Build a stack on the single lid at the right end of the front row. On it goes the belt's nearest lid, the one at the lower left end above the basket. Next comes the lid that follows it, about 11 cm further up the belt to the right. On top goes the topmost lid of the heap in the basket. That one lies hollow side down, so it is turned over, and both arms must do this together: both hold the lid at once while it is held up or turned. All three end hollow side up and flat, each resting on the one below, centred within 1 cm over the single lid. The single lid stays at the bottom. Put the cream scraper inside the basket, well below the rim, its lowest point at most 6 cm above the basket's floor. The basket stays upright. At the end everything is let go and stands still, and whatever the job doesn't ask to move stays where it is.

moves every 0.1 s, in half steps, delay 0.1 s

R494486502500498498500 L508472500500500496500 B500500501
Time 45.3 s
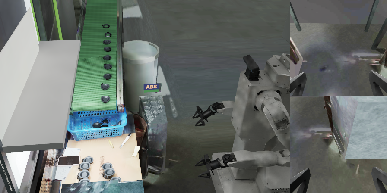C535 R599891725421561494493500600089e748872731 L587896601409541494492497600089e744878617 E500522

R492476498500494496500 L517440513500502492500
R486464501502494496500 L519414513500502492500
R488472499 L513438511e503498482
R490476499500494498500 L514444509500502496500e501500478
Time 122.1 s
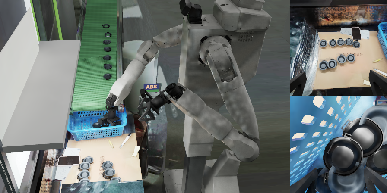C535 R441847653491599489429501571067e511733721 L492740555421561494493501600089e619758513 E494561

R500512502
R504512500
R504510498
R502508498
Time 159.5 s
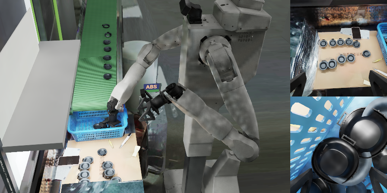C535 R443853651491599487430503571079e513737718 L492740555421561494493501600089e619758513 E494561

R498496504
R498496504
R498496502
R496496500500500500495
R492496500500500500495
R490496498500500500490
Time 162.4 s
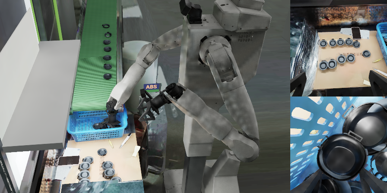C535 R443853650493599487430504571054e512737717 L492740555421561494493501600089e619758513 E494561

R486476511
R488472507500502504500
R488478505
R490484502
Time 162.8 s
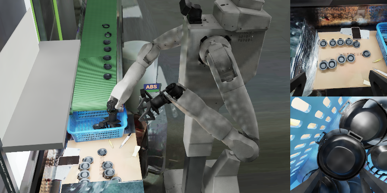C535 R443852651491599488429502571054e512736719 L492740555421561494493501600089e619758513 E494561

R492488500
R490488502
R490488502
R492490502
R494490502
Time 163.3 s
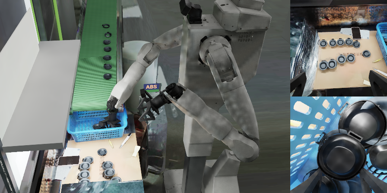C535 R443851651491599487430502571054e512736719 L492740555421561494493501600089e619758513 E494561

R494492502
R496494502
hold
hold
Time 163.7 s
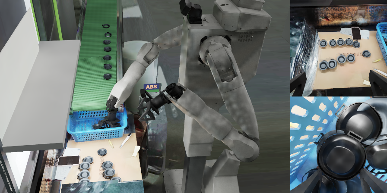C535 R442851651490599487430502571054e512735720 L492740555421561494493501600089e619757513 E494561

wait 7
R500474496 L500508508514504499500
R500448492 L499518516526510499500
R495426486 L501526514530508497500e523450443
R489418488500500504500 L500528510526506497500e517442431
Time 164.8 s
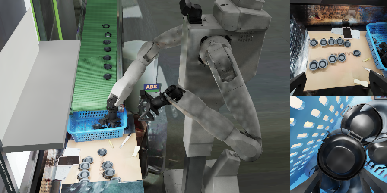C535 R443843650491599488430503571054e512734722 L491743558421561507498486599089e621754510 E494561

R492438492 L500518510518508497500e507444434
R498444492500498504500 L502518504512506497500
R500436490 L500518510516506497500
R505428486500498502500e487458525 L500520510520506497500e513464469
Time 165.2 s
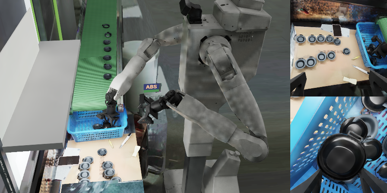C535 R442831647489599488430501571054e512729727 L491746561422560520504474596089e624747501 E494561

R499422480490494510500e488448535 L500522508522506497500e512460463
R495416476483488515500 L500520508522508497500
R499434484485490513500 L500518506518504497500
R509444486482488511500 L501522512522506497500
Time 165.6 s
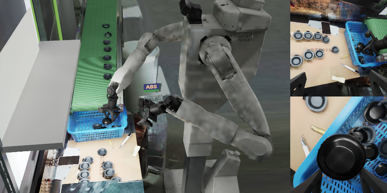C535 R442817643483596479426502567054e512722734 L491750563424557532508459591089e626743498 E494561

R515438473475482515500 L499522516528508499500e516486497
R515456483482488509500 L498518504518504497500e510484492
R512458489484488511500 L500520504516504497500
R513450479477484515500 L499518512524506499500
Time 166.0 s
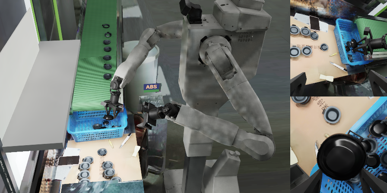C535 R444808639478591465420503560054e515718741 L491753566427552544512446583089e628742498 E494561

R526440463469480515500 L499524516532508499500
R527450475473482515500 L498532510530508497500
R531460475473480515500e539506528 L499528512530508497500
R535462470473480515500e541514524 L497526514530508497500
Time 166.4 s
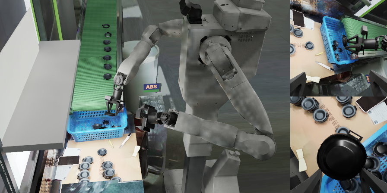C535 R448797631475579443411505546054e519716746 L490757569430540559517429569089e630743500 E494561

R543472468471480515500 L497526518532508497500
R557488469472478511500 L495524514532508499500
R549484470473480513500 L493522514530508499500
R541478470473482515500 L493524514530508499500
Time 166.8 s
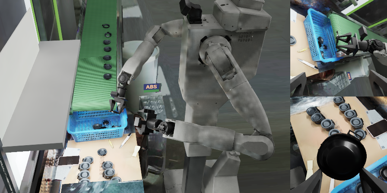C535 R455791624476562425405502532054e524718749 L490763573435526571520416550089e629746502 E494561

R543478468471480515500 L493522516530508499500
R545482468473480513500e524522501 L495522514530508497500
R543482468473480513500e522526497 L495522516530510497500
R547484468471480513500 L493522516532510499500
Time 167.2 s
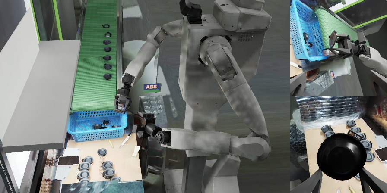C535 R462784617481542411402496519054e527720750 L490767577441510580522407528089e626750506 E494561

R545484468473480513500 L491522514530508499500
R543482466473480513500 L491520514530508499500
R544480460471478515500 L493520516532508499500
R546480460471478515500 L491522518532510499500e464516510
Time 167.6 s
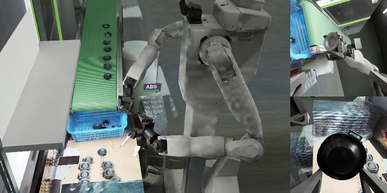C535 R470780612491522403401487506054e529724748 L489772580447492584523403505089e621754509 E494561

R544480462473480513500 L489520523530510499495e458516508
R544480462471480513500 L485516525528510499495
R529488475482486509500 L477508533526508499500
R513498487494494502500 L474502543526506499500
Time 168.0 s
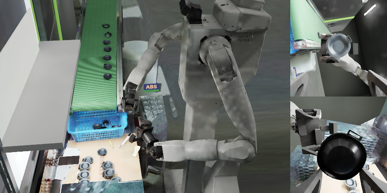C535 R477777605502504400402479497054e529729745 L488777586452476584521404484084e615758512 E494561

R504500496 L482496535516504501500e462512508
L485492531508502500500e470500493
L483488517
L479484515
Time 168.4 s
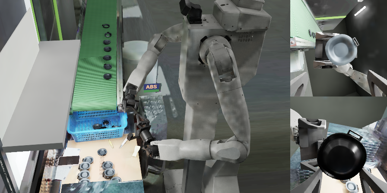C535 R478777605503504400402479496054e528730744 L486777594455469584519405475084e609762516 E494561

L483484519
L489488517
L491490514e484496493
L491490514e481494489
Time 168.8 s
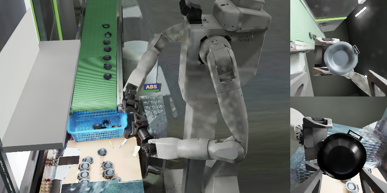C535 R478777605503504400402479496054e528730744 L483775596454469583520405475084e607763516 E494561

L491490512
L490490510
L492488508502500502500
L494490504
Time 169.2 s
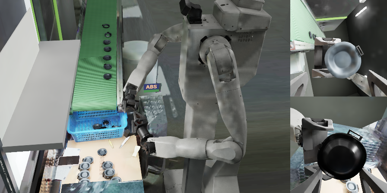C535 R478777605503504400402479496054e528730744 L483775599454469584519405476084e605763516 E494561

L496494500
L498494500
L498494500
L498494500
L498496500
L498496500
L500496500
L500496500
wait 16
L493490512498496498500
L487484523494496496500
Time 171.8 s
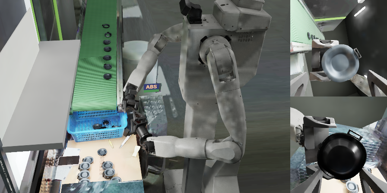C535 R478777605503504400402479496053e528730744 L482775599454470583520405476084e605763517 E494561

L489480527496496498500
L491478522498496500500
L493488512
L494490510
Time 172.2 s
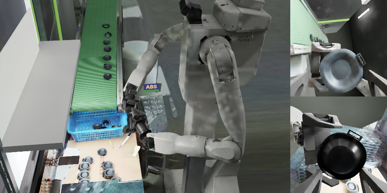C535 R478777605503504400402479496053e528730744 L480772604452473583519404479084e604764519 E494561

L492492510
L491490512
L489490513
L491490512
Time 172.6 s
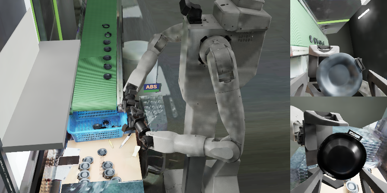C535 R478777605503504400402479496053e528730744 L478771605451472583520404479084e603765520 E494561

L492492510500500498500e492498498
L496494506500500498495
L500494502498500500495
L500498498498500500490
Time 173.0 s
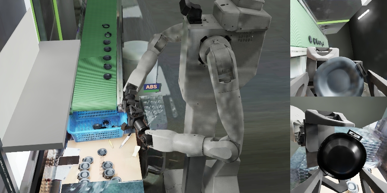C535 R478777605503504400402479496053e528730744 L477770607451472583519404479079e602766520 E494561

L500498498498500500490
L500498500500500500490
L500498500500500500490
L500498500500500500490
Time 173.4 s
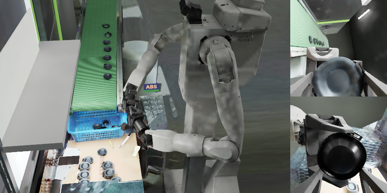C535 R478777605503504400402479496053e528730744 L477770607451473583519404479064e602765520 E494561

L500498500500500500490
L500496500500500500490
L500496500500500500495
L500498500500500500495
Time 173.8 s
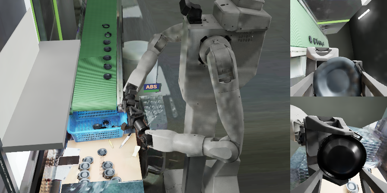C535 R478777605503504400402479496053e528730744 L477770607451473583519404479062e602765520 E494561

L500498500500500500495
L498498500500498500505
hold
hold
hold
hold
hold
hold
hold
L500496500
L500496500
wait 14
L500496500500502500514
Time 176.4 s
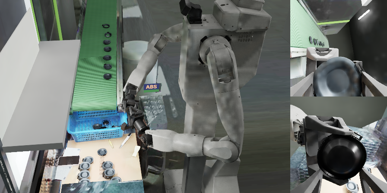C535 R478777605503504400402479496053e528730744 L477770607451473583519404480062e602765520 E494561

L502496500500502500514
L500496500500500500510
hold
hold
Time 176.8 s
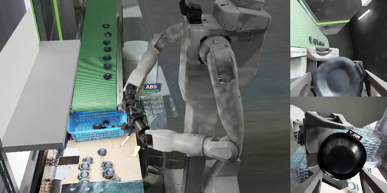C535 R478777605503504400402479496053e528730744 L477770607451473583519404480075e602766520 E494561

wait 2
L500496504
L500494508
L501492512
L501490514
L500494510500500500495
L500496504500500500495
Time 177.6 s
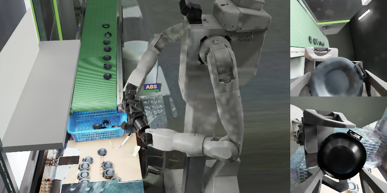C535 R478777605503504400402479496053e528730744 L477770609451473583519404480073e602766521 E494561

L500498500500500500490
L500496500500500500490
L500496502500500500490
L500496502500500500490
